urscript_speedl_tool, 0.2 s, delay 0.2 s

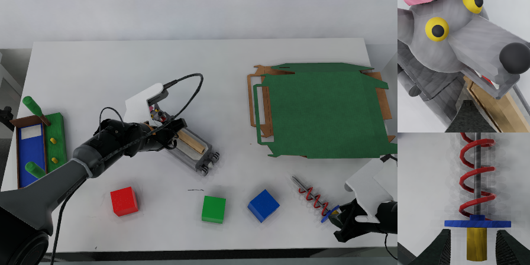R 299 785 160, -31 92 23, 80 12 59, 35. L -82 773 342, 30 88 36, 87 -41 28, 0. Camera 850, -1 91 42, 100 1 0

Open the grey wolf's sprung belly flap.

speedl(in_tool([0.003, 0.004, -0.015, -0.05, -0.01, -0.02]), a=5) # right
rq_move(157) # right
speedl(in_tool([0.000, -0.002, -0.002, 0.00, 0.00, 0.00]), a=5) # left
rq_move(255) # left
